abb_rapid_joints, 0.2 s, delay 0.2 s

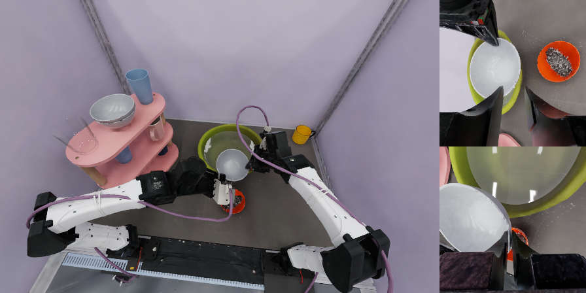R joints 22 78 69 -38 -9 27, 315 -132 201, 55 41 -73, 12 -90 -42, 5. L joints -61 72 63 -21 1 48, 213 -26 248, 40 -77 -50, -77 1 -63, 29. Camera -87 -35 827, 62 4 -79, 9 -100 2
T_ROB_R: MoveAbsJ [22.3,77.7,69.2,-38.2,-9.5,27.0], vmax, fine, tool0;
T_ROB_R: g_MoveTo 5.1;
T_ROB_L: MoveAbsJ [-61.5,72.3,63.1,-21.3,0.9,48.4], vmax, fine, tool0;
T_ROB_L: g_MoveTo 29.3;

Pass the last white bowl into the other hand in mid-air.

T_ROB_R: MoveAbsJ [22.6,75.5,67.1,-34.8,-13.2,25.1], vmax, fine, tool0;
T_ROB_R: g_MoveTo 0.0;
T_ROB_L: MoveAbsJ [-61.9,74.4,62.0,-18.3,4.7,50.7], vmax, fine, tool0;
T_ROB_L: g_MoveTo 30.4;
